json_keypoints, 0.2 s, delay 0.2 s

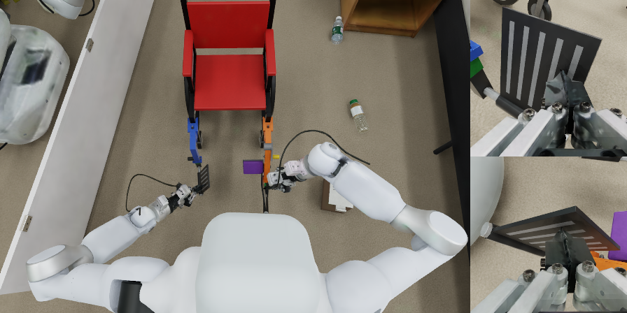R 347 -77 297, -13 53 -83, 96 27 2, 0. L 382 171 161, 60 -68 -42, -75 -66 0, 0. Camera 45 21 1440, 35 2 -94, 6 -100 0
{"right": {"points": [363.0, -140.8, 397.2, 337.8, -79.3, 296.8, 357.0, -74.0, 297.2]}, "left": {"points": [310.0, 252.8, 210.9, 374.2, 164.1, 161.0, 389.3, 177.2, 161.0]}}

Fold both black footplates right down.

{"right": {"points": [344.7, -110.1, 383.5, 318.1, -48.5, 283.5, 337.3, -42.9, 283.8]}, "left": {"points": [312.7, 210.7, 168.4, 376.5, 121.5, 118.5, 391.7, 134.6, 118.5]}}
